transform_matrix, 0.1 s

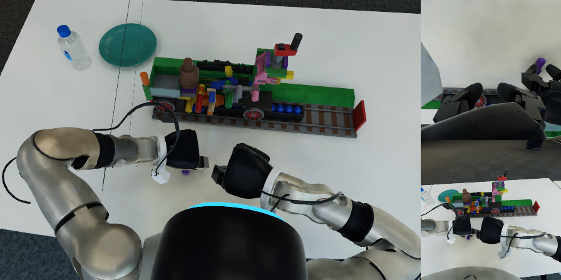R 226 -20 104, 49 5 -87, -9 100 1, 23, tips -15 64 132, -15 95 129, -51 38 63. L 256 107 20, 17 5 -98, 7 -100 -4, 23, tips 4 64 126, 5 93 131, 43 37 57. Camera -4 10 699, 44 6 -90, 14 -99 0
right matrix: -0.866 -0.093 0.492 0.226 -0.078 0.996 0.050 -0.020 -0.495 0.005 -0.869 0.104; gripper: 0.023; thumb: -0.015 0.064 0.132; index: -0.015 0.095 0.129; middle: -0.051 0.038 0.063
left matrix: 0.984 0.067 0.166 0.256 0.060 -0.997 0.048 0.107 0.169 -0.037 -0.985 0.020; gripper: 0.023; thumb: 0.004 0.064 0.126; index: 0.005 0.093 0.131; middle: 0.043 0.037 0.057

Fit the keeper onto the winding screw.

right matrix: -0.866 -0.091 0.492 0.226 -0.077 0.996 0.048 -0.020 -0.494 0.004 -0.869 0.104; gripper: 0.030; thumb: -0.015 0.065 0.132; index: -0.015 0.094 0.129
left matrix: 0.982 0.119 0.146 0.259 0.119 -0.993 0.014 0.114 0.147 0.004 -0.989 0.057; gripper: 0.031; index: 0.005 0.094 0.132
